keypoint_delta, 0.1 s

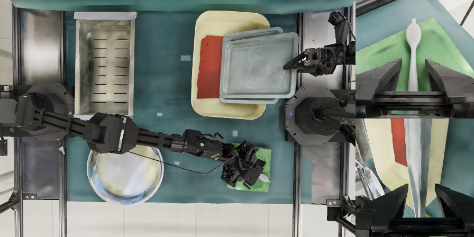R 335 721 147, -73 68 4, 68 73 -4, 38. L 248 814 -201, 69 57 -44, -53 -1 -85, 30. Camera 859, -1 100 -2, 100 1 0

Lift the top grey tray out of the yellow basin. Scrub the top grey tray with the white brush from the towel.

R500500500503504499497497499 L501501501501500504497500496
